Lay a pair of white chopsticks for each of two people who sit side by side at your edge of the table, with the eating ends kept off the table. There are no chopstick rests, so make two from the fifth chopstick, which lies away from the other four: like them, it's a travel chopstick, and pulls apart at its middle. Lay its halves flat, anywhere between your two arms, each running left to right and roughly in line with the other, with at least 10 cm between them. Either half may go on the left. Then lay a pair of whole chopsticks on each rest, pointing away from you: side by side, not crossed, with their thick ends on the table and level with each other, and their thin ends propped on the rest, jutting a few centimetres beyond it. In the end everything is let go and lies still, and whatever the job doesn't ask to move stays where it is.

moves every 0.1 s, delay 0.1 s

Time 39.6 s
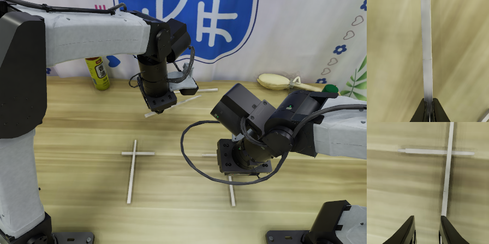C552 R529624314483596521598516509023 L486624349502599511548509412006

R511493560510455487500 L486505424492441492496
R508494563510449485500 L486505425493441494496
R506496564509447483500 L485507425494439496496
R501500565509446482500 L486516433495443498496
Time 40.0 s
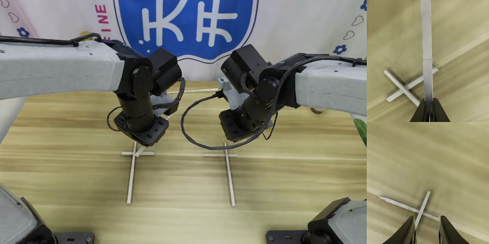C552 R533621336487596525590501543023 L480624323503600507586501450006

R497502566509447482500 L486526440496447500496
R492506566509448481500 L489535462497461501496
R489508565509450480500 L493538479498474501496
R483512563509453480500 L494531492499485502496
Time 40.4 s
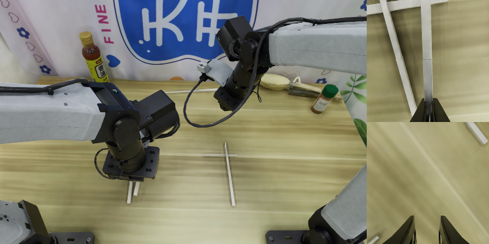C552 R531621360490595529558482580023 L478631306503600506600498492006

R480515562509455480500 L493527493498492503496
R478518556509460482500 L493521494497496504496
R477519549508463483500 L493516494497499504496
R483516534505472486500 L494512495498500504496
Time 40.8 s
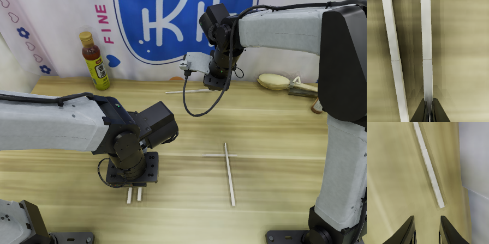C552 R523624381493593536517466592023 L478635305503600507600496502006

R488513523503479489500 L494511495498500504496
R492509510501486493500 L494511495498500504496
R494508502500491496500 L494511495498501504496
R496509497499495497500 L494509497498501503496
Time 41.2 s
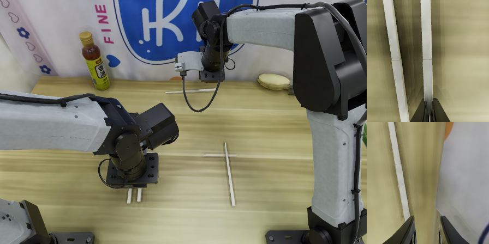C552 R520626390494592540496460592023 L477637305502600506600498502006

R496510496498496498500 L496505498
R496510496498497499500 L498503499
R495510496498497499500 L498503500
R495509496498498499500 L498503499
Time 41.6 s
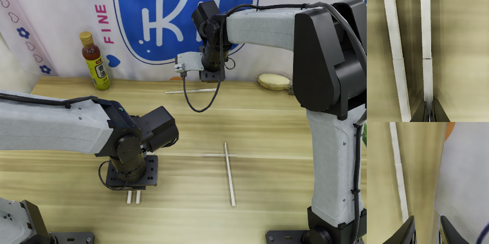C552 R520626390494592540493460591023 L477638304501600505600499502006

R497508496 L498502499
R499505498 L498502499
R501502499 L498502499
L498502500
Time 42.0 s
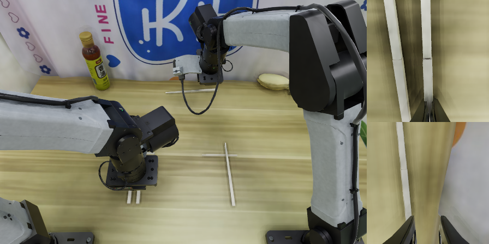C552 R519628389495592539491461592023 L477638304501600505600499502006

L498502499
L498502499
L498502499
L498502499
L498502499
L498502499
L498502499
L498502499
R502507499498500500500 L498501500500500500496
R504514498497501499500 L499499500
R504521496495501498500
R503525495494500498500
R503523495495500498500
R502519495495500498500
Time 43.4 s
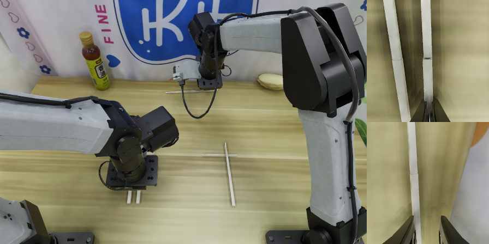C552 R520634388497594534491465593023 L477638304501600505600499502006

R501513496497500499500
R502511497
R502511497
R502511497497500499500
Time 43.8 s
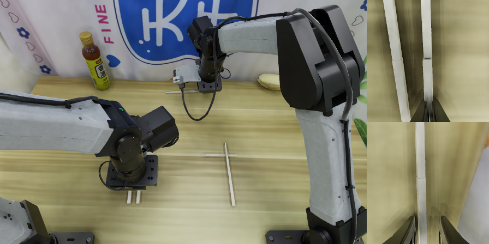C552 R520636388497594533490467594023 L477638304501600505600499502006

R502511496497500499500
R502511496497500499500
R502511496497500499500
R502511496497500499500
R502511496497500499500
R502510496497500499500
R501510496
R501510496
R501510496
R501510496
R501510496
R502510496497500499476 L499499500501500500514
R502510497497500499476 L499499500501500500512
R501508497498500500494 L500499500501500500508
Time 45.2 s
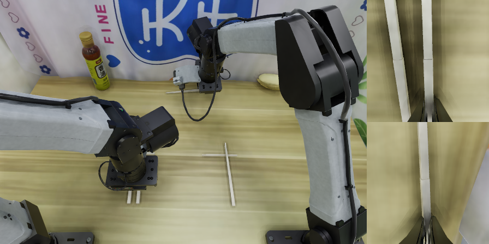C552 R520637388498594533490467594006 L476638304501600505600499502012

R501507497498500500495 L502498502
R501507497498500500495 L502498502
R501507497 L502498502
R500501498499500500495 L504493503503500497500
R500495499500500501495 L506488505504500495500
R499488501502500502495 L510478507507500491500
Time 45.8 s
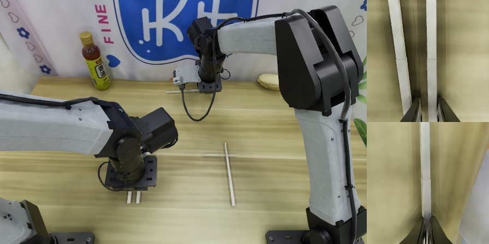C552 R520637388498594533490467594006 L476638304501600505600499502017

R499481502504500502495 L512470508509500487500
R498475503505500503495 L512466508511500486500
R498469503506500503495 L511466507511500486500
R498469503506500503495 L507478504507500491500
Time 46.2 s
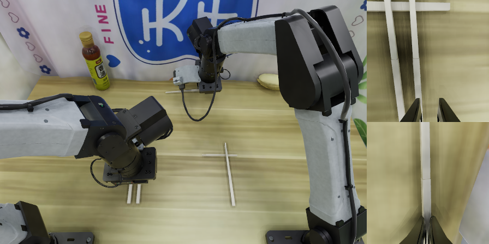C552 R520637388498594533490467594006 L479629307513598516599487501017

R498470503506500503495 L503489501503500495500
R498470503506500503495 L502497500
R498470504506500503495 L502498499
R498469504506500503495 L502498499
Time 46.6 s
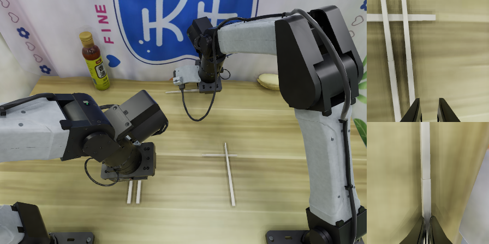C552 R520637388498594533490467594006 L480626308517597520598482501017

R498470503506500503495 L502498500
R498470504506500503495 L502497500
R498473505505500503495 L502498500
R498481504504500502495 L502498499
R498491503
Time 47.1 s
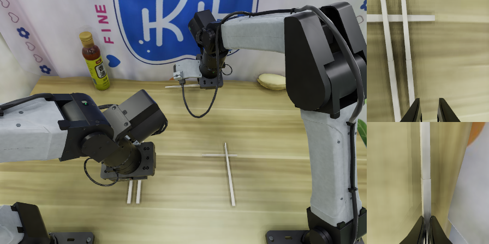C552 R520631388496593536491463593006 L480625308518596520598481500017

R499497502
R499498502
R499498502
R499498502
R499498502
R499498502
R499498502
R499498502
R499498502
R499498502
R499498502
R499498501
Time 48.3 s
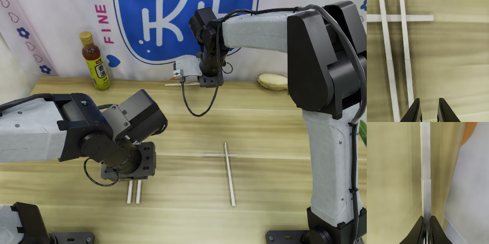C552 R520630388495593537491463592006 L480625308519596520598481500017

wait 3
R501495496 L497497501500500501500
R501491492 L494494501
R503484475497505503495 L485485502498500503500
R506482458494510505495 L479477504498500504500
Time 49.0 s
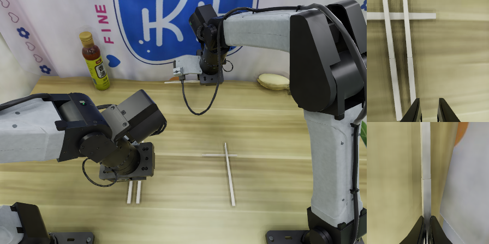C552 R520627388495592539492461592006 L479625307517597519598482501017

R506492439488521509495 L473469509498501504505
R503503430483530513495 L469466512499502504505
R502513424480537514495 L464468512498503505506
R504517424479542514495 L462471512497505505500
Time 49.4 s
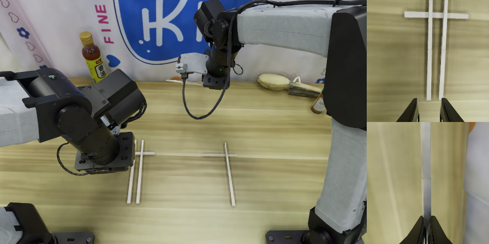C552 R522620372493594532512469594006 L468617307509599514599490506022

R504516424480546513495 L460474511496506505505
R505514424481548512495 L459476511495506504500
R505514423482549510495 L462479510495507503500
R506514423482550508495 L466482510495508502500
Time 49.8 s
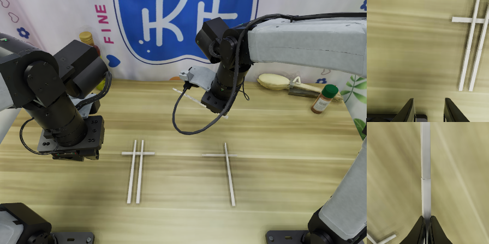C552 R523621350491598520553488584006 L452610309502600506600497509027

R507514424483551505495 L476487508496508501500
R508515424484552502495 L484491506496508501500
R510515425486553499495 L492494504497507500500
R512516426488554497495 L496496504498505500500
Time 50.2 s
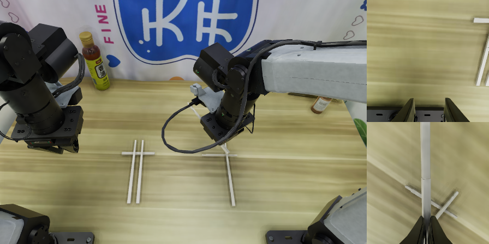C552 R524621327491599511585502553006 L444606311500600502600500505027

R512526439491548495495 L499497504499503500500
R513536451493542494495 L499497503
R513541470494530493495 L499497503
R513539483497520493495 L499497503
